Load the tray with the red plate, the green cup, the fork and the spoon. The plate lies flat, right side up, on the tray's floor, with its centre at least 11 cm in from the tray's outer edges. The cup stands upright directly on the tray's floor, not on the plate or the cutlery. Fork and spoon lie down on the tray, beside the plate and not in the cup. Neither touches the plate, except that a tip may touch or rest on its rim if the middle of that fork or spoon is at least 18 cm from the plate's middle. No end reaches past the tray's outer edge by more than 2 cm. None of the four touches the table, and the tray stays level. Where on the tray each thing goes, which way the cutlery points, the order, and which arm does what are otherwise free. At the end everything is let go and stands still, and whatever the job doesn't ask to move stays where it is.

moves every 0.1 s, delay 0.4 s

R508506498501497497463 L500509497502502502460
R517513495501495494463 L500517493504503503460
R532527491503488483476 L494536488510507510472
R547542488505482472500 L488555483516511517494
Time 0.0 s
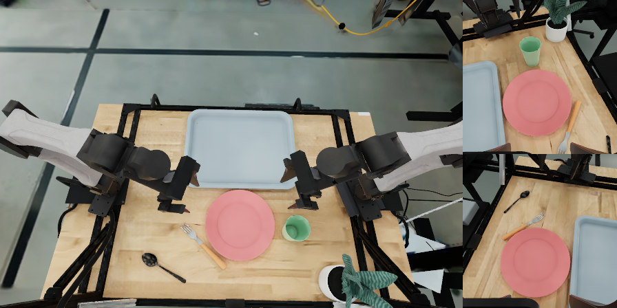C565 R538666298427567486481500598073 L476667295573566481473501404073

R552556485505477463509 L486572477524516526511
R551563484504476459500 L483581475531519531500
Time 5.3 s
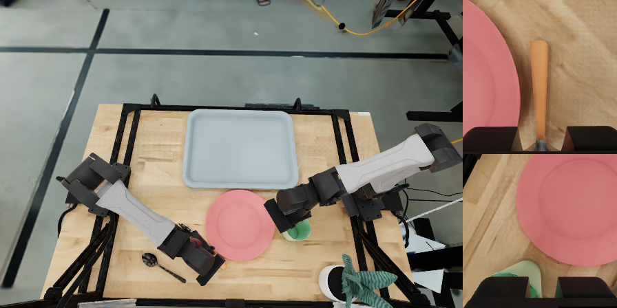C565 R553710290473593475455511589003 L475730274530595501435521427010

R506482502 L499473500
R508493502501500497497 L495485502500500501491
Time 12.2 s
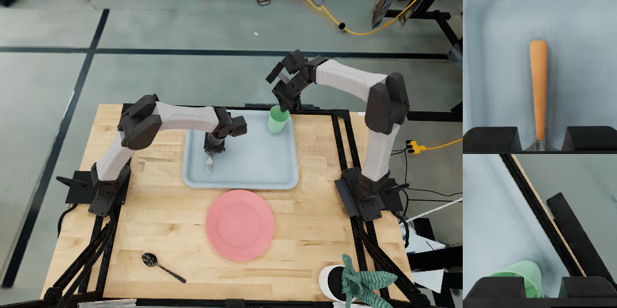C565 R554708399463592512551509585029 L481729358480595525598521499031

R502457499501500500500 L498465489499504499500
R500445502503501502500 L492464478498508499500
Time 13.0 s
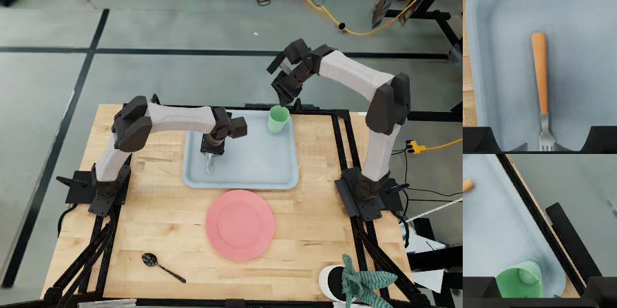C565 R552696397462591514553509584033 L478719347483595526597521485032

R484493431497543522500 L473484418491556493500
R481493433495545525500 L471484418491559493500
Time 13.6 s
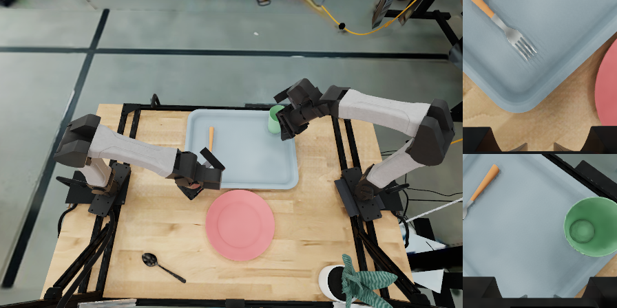C565 R551700356458588521578524558033 L463711307508597521558512419032

R477489429475527535500 L474486418491552495500
R477488427471521534500 L476490419492546496500
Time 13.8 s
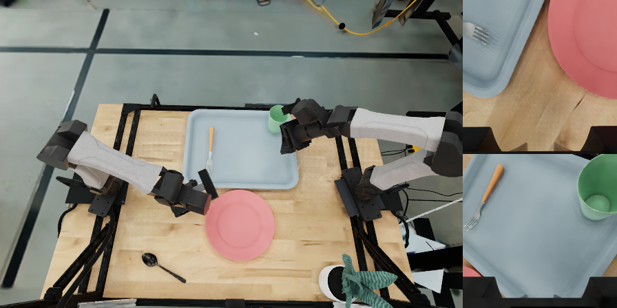C565 R550701342452584523583535544033 L458709293516598514528508404032

R477493429471514529500 L485502432493534496500
R478497429472508525500 L490516446495524498500
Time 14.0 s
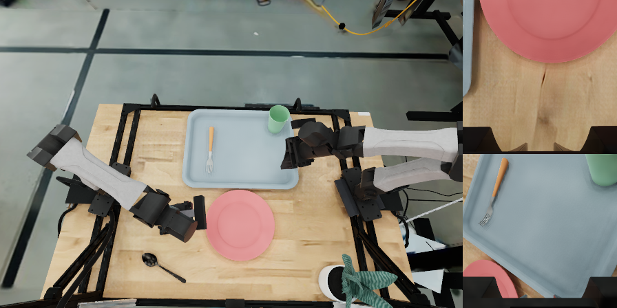C565 R549703327443579522581550530033 L452708279521598505497505400032

R481507443479505517500 L496522474498512500500
R484516454484503511500 L501520491499505500500
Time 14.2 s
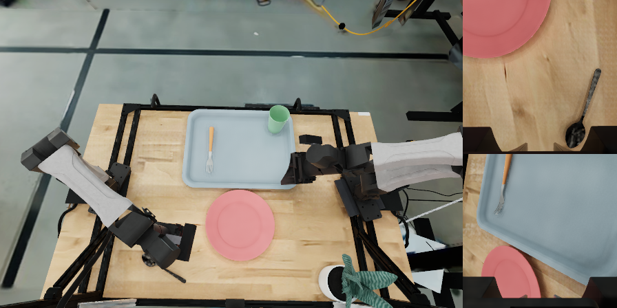C565 R548704313435574516576563519033 L447705267523597496471502404032

R486512477490504508500 L504513498
R487505494494505507500 L502511501499501500500
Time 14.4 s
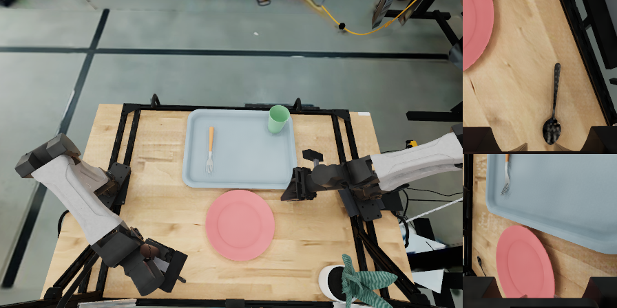C565 R547707300428569507570571511033 L444707256522597490456501410032

R487496502496506508500 L501510502
R489495504497505507500 L501509503
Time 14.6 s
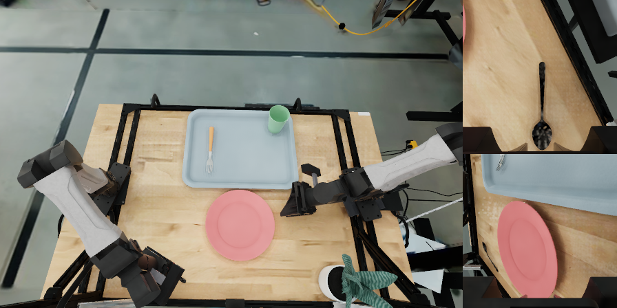C565 R547713290428569500569572507033 L444711254522597490453501412032

R493498505498504504500 L500507503
R497500506499504502500 L500506504
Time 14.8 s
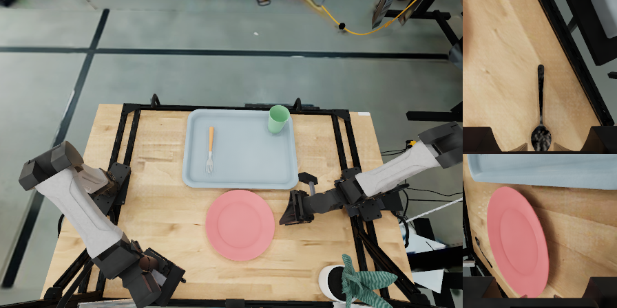C565 R546717287428569499569572505033 L444712254522597489453501412032

R498499506499504502500 L500506503
R498498506499504502500 L499506504
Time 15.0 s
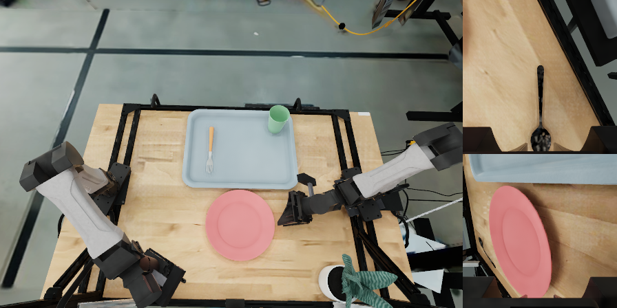C565 R544717287426567498567574504033 L444712254523597489453501412032

R498498506499504502500 L499504503
R499498506500504502500 L499502501
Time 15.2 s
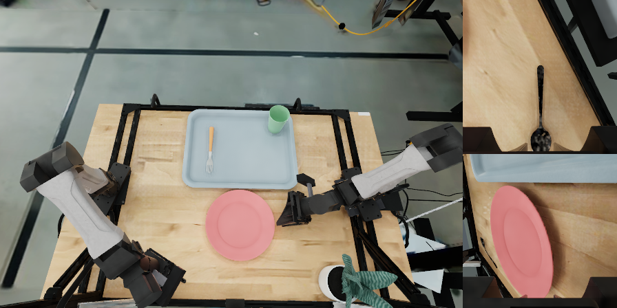C565 R544717287426567498567574503033 L444713254523597489453501412032

R499498506500503502500
R499499506500503501500
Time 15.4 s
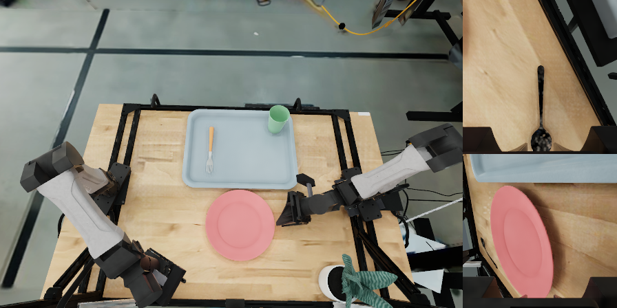C565 R544717287425566498566575503033 L444713254523597489453501412032

R499498505499503501500
R498497504
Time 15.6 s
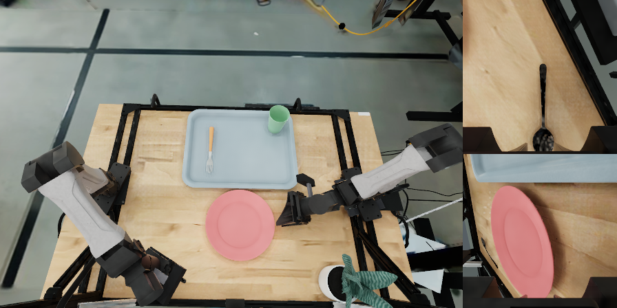C565 R544717287425566498566575503033 L444714255522597490453502412032

R499497502
R499497501
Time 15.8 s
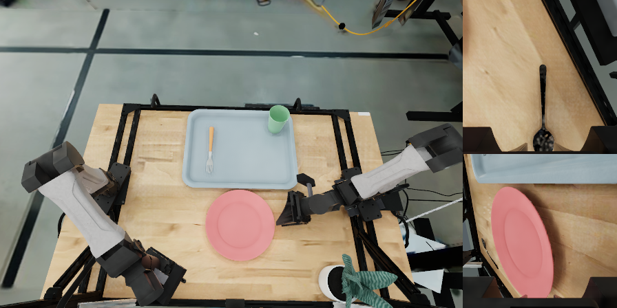C565 R544717288425566499566575502033 L444714255523597489453501412032

R499497500
R499497500
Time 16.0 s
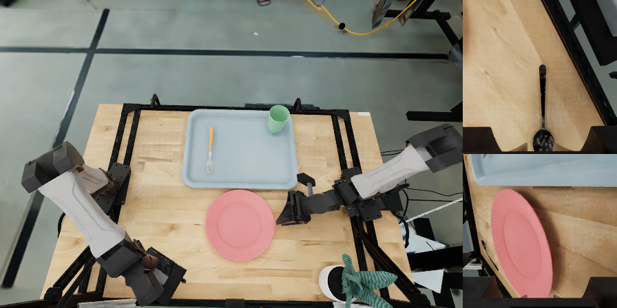C565 R544718288425566500566575501033 L444714255522597489453501412032

hold
hold
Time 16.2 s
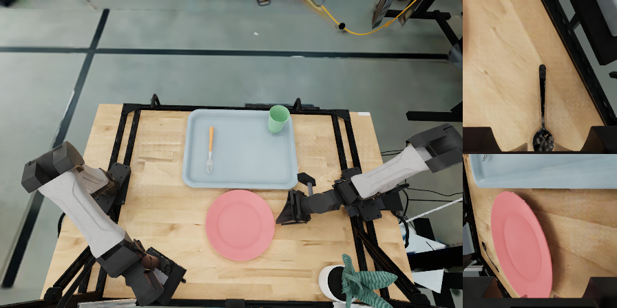C565 R544717289425566500566575501033 L444714255522597489453501412032

hold
hold
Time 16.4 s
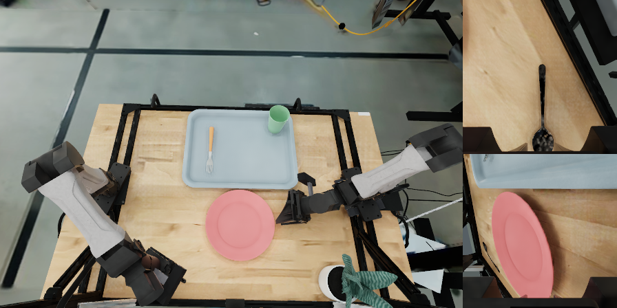C565 R544717289425566500566575500033 L444714255522597489453501412032

hold
R498502499 L502504498
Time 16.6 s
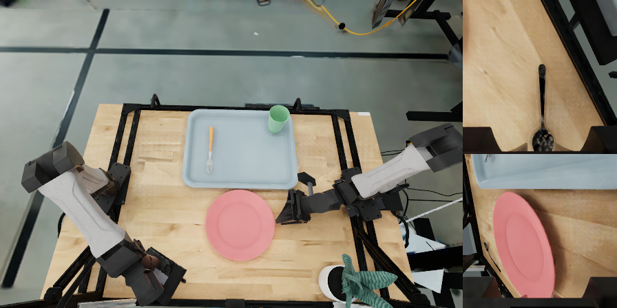C565 R544717289424565500565576500033 L444714255522597489453501412032

R496503499500499501500 L505508496498499499500
R493507499 L508520493
R492512499499499501500 L511532491
R493516499 L510539492
R493516498500498500500 L508540494500499500500
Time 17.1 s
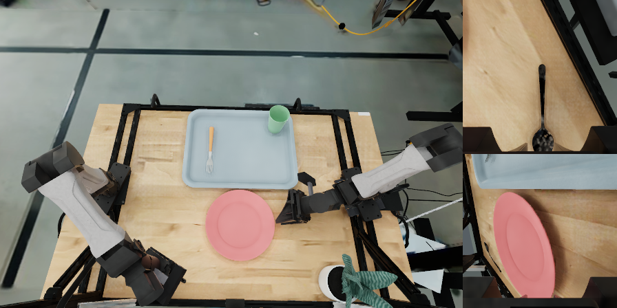C565 R543716289424565500565576500033 L444714254522597489453501412032

R495514497 L507527494
R496512497 L507516493
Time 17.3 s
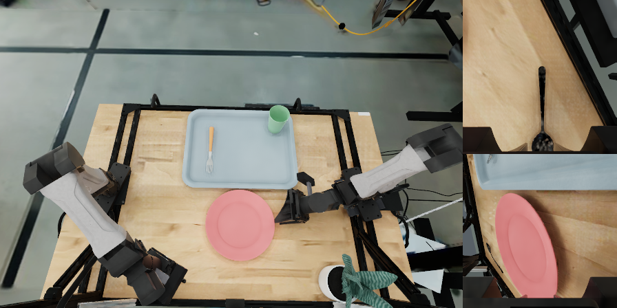C565 R542718289424565501565576499033 L445719254522597489453501412032

R497509497500497500500 L507507493
R499508497 L506505494498500499500
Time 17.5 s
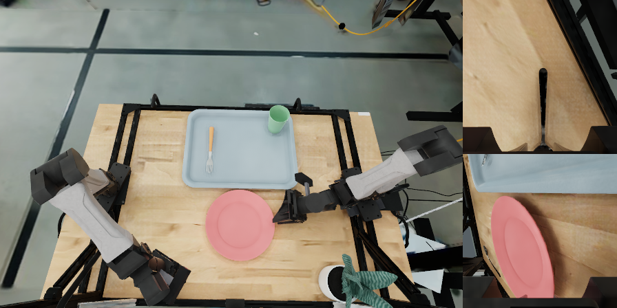C565 R541721290424565502565576498033 L445726254521597491454501411032

R500506496 L504505496
R501505494501498499500 L502505498
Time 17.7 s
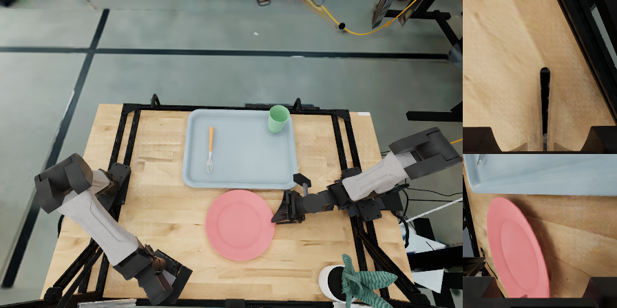C565 R540723290424565502565576498033 L446729254521597491454502411032

R502505495 L501503497
R502505495 L500502496
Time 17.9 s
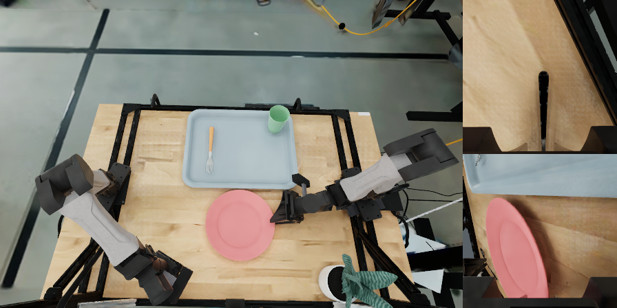C565 R540723290424565502565576498033 L447730253522597489454501411032

R502505497 L500502496
R502505497 L500502496
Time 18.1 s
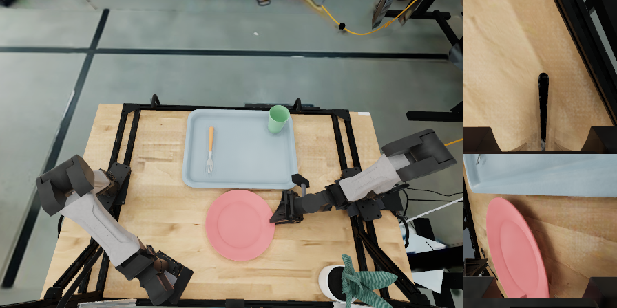C565 R540723290424565502565576498033 L447730253521597490454501411032

R498503497501498501500 L501502497
R495501496501499503500 L501502497
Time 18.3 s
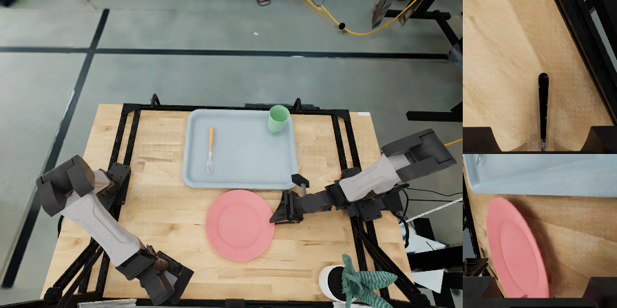C565 R540723290424565502565576498033 L447730253521597490454501411032

R491499497501499505500 L501502497500501500468
R487497497501499507500 L501502497500501500468
R486498498501499508500 L501501497500500500482
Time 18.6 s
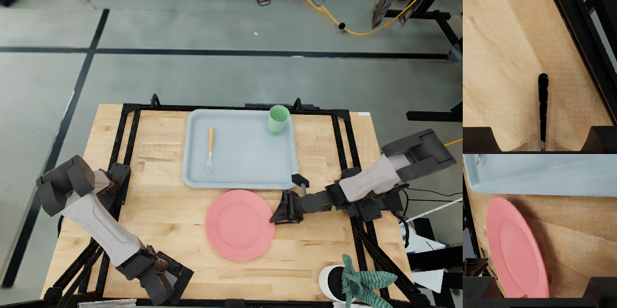C565 R539724290424565502565576498033 L447730253521597490454501411032

R486500499501499508500 L502500497
R488501499501499507500 L502500497
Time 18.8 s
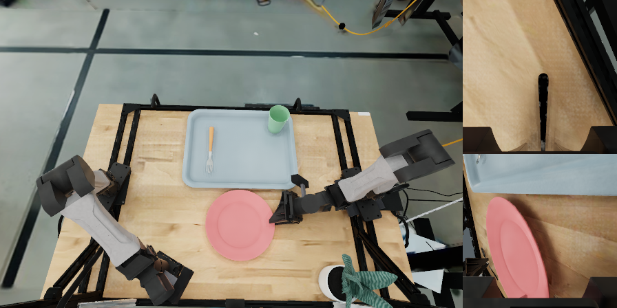C565 R539724290423563502563577498033 L447731253521597490454501411018

R490501500501500506500 L501500498
R492501501501500504500 L500488499
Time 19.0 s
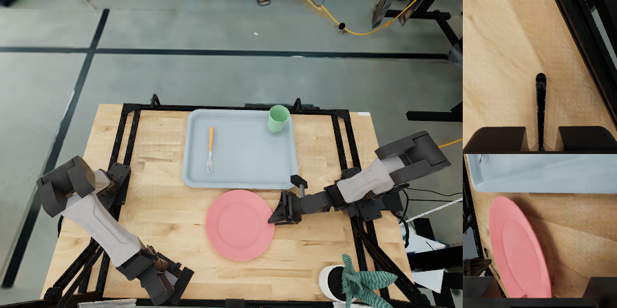C565 R537725289421561501561579499033 L447731253521597490454501411004

R494502502502500503500 L500475500
R496502501501500502468 L500459499
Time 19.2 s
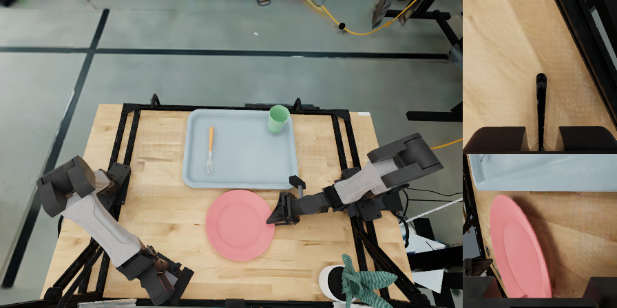C565 R536725289420560501560580499033 L447731253521597490454501411004

R498502500501499501468 L501445499499500499497
R498501500501499501481 L500449499498500498497
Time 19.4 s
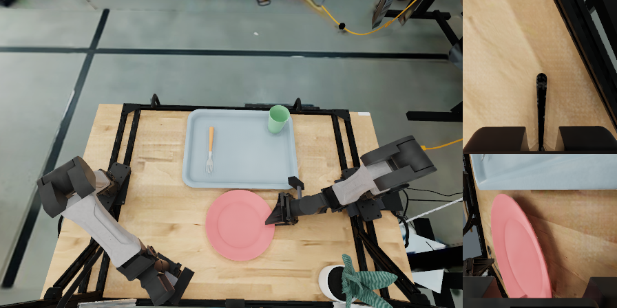C565 R535726289419558501558581499033 L447731253521597490454501411004

R499502500 L498460501
R500504500 L495478506
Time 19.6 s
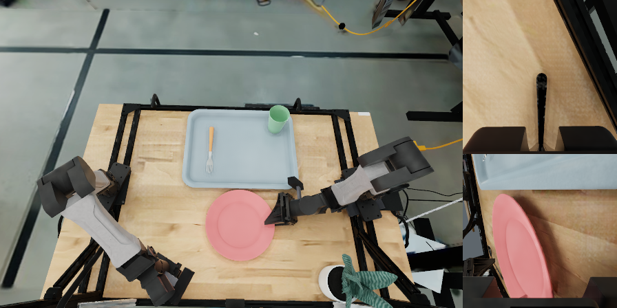C565 R535726289418557501557582499012 L447727252520598491454501411004

R501506501 L493490508
R503504501502499496497 L494492507
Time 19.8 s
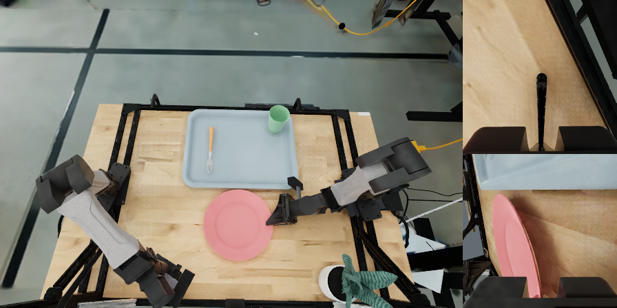C565 R534725289417556501556583499005 L448721251521597489454500411004

R504500501503499494497 L495492505501500500497
R506486502503499492497 L496491505
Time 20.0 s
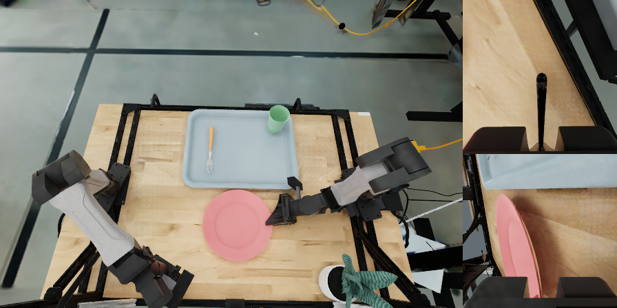C565 R534725289417555501555583499004 L449718251522597489454500411004

R508474502503499491497 L496491505
R503457501502499495497 L497490504
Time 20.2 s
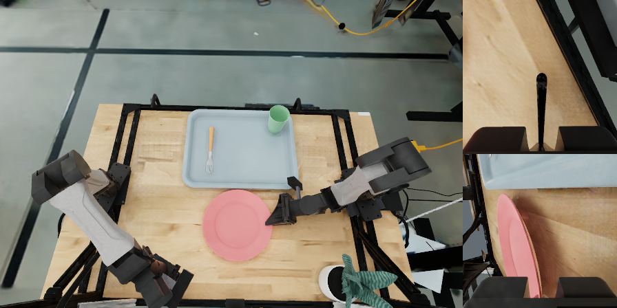C565 R534725289416555501555584499004 L448718251521597489454500411004

R497446499500500501497 L497490503
R494457498 L498490502
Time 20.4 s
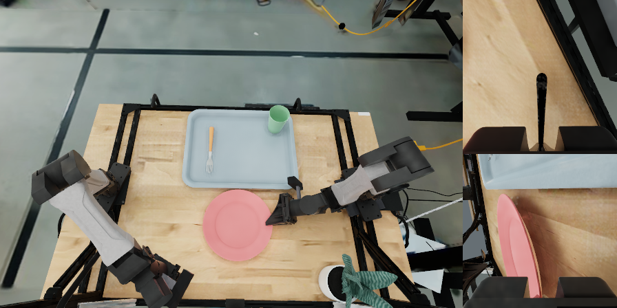C565 R534723289417556501556583499003 L448718251521597489454500411004

R495472498 L499490501
R499491499 L500490500
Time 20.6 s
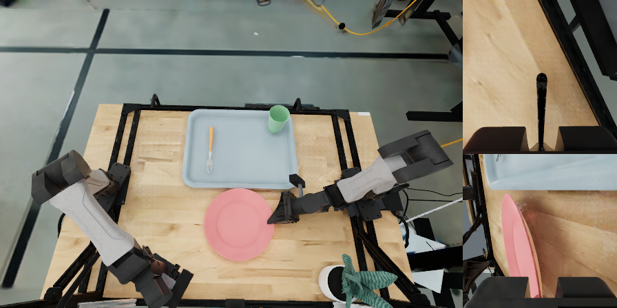C565 R535714289418558501558582500003 L448718252520597490454501411004

R501498500 L500491500
R499493499 L500493499
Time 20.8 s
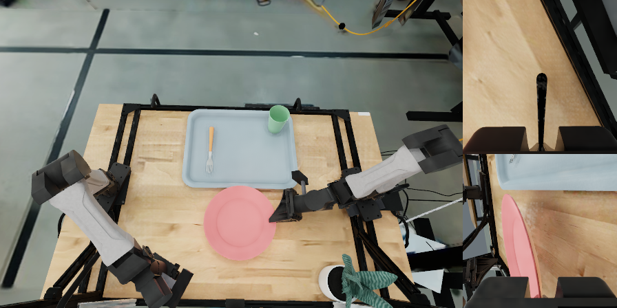C565 R534707289417555501555583500003 L447718252520598491454501411004

R496489499499500503497 L501496499
R495486498499500504497
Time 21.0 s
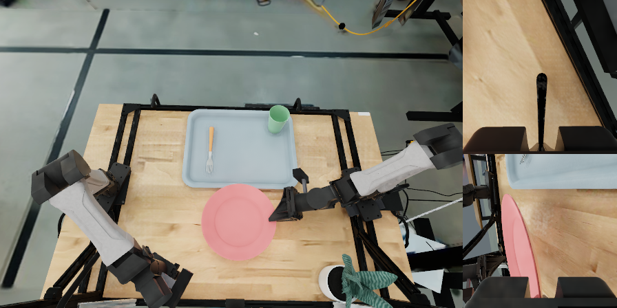C565 R535707289419558501558581501003 L447717253520597491454501411004

R494485498499500504497
R494484498498500505497
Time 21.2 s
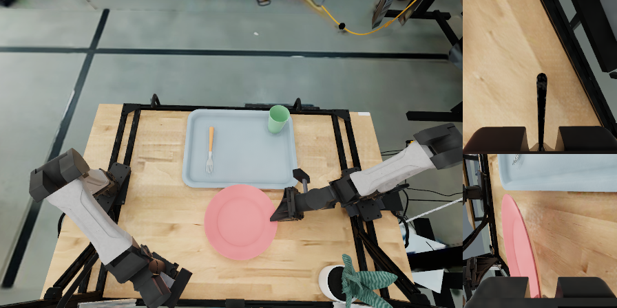C565 R536708289420560502560580501003 L447716252521597490454501411004

R493483498498500505497
R492482497498500506497
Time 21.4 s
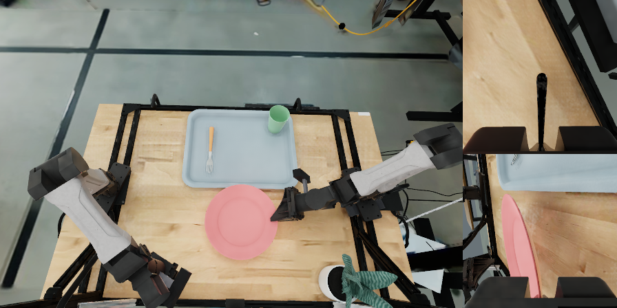C565 R536709289420560502560580501003 L447716252521597490454501411004

R492483497498500506497
R492483497498500506497
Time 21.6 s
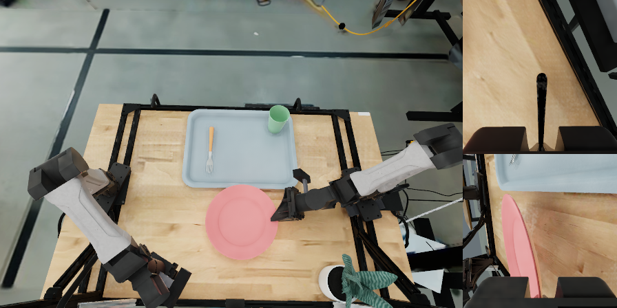C565 R536709289421561502561579501003 L447716252521597490454501411004

R492484497498500505497
R493486497499500505497
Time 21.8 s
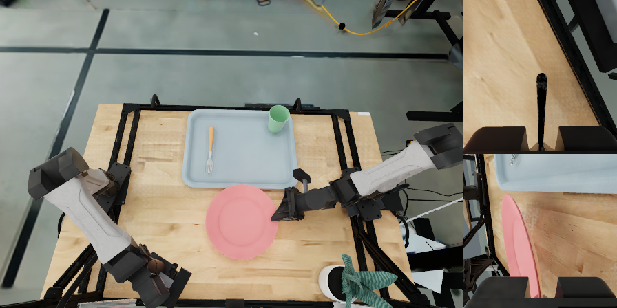C565 R536709289421561502561579501003 L447716252521597490454501411004

R494489498499500504497
R496493499
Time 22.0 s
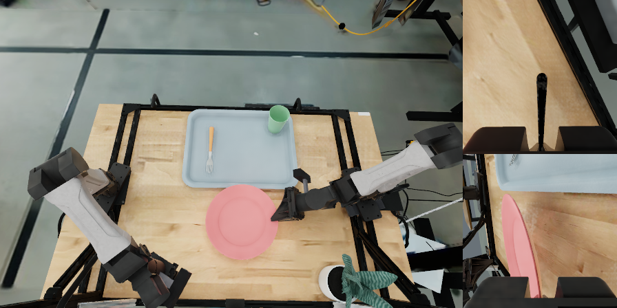C565 R536708289420560502560580501003 L447716252521597490454501411004

R497495499
R497497499
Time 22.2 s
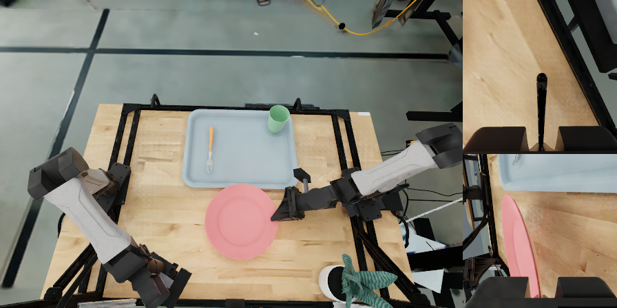C565 R535706289419559501559581501003 L447716252521597490454501411004

R498497499
hold
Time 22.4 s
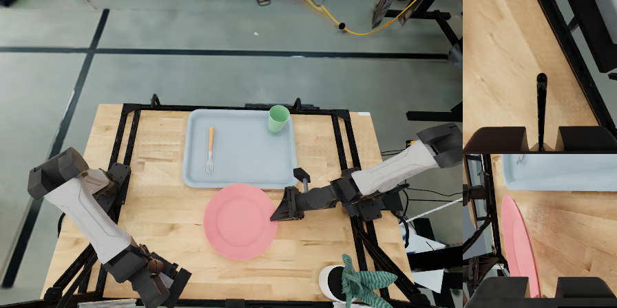C565 R535706289418558501558582500003 L447716252521597490454501411004

hold
hold
